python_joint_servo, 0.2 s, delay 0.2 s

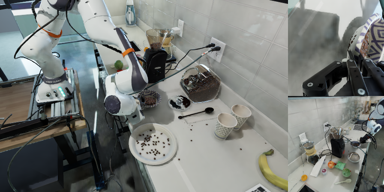R joints -26 39 -33 -116 76 107 -63, 432 -353 42, 57 49 -66, 46 46 75, 11. Camera 176 -988 686, 29 71 -64, 93 -38 0
arm.servo_j([-0.457, 0.675, -0.571, -2.025, 1.329, 1.860, -1.091])
arm.gripper.move(0.011)

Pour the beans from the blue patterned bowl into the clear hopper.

arm.servo_j([-0.505, 0.674, -0.612, -1.840, 1.185, 1.754, -0.926])
